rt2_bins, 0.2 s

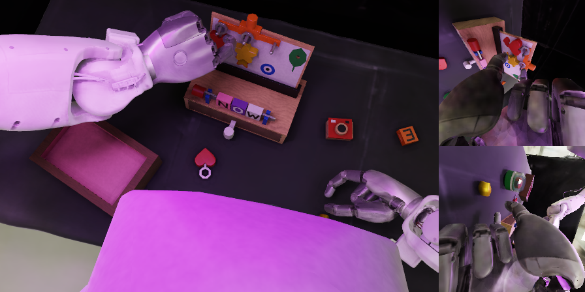R 321 -163 53, -30 77 -56, -83 7 55, 23, tips -47 -79 198, -44 -109 196, -26 -77 97, -6 -78 92, 12 -86 82. L 521 113 197, 72 -13 -68, 38 -75 54, 47, tips -51 69 197, -49 127 197, -27 81 94, -5 83 90, 13 89 80. Camera 174 24 794, 27 6 -96, 21 -98 0

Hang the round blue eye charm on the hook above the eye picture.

0 122 109 122 106 98 155 189 128 128 128 128 128 128 128 128 128 128 128 128 128 128 128 128 128 128 128 128 128 126 128 128 128 128 128 128 128 128 128 128 128 128 128 128 128
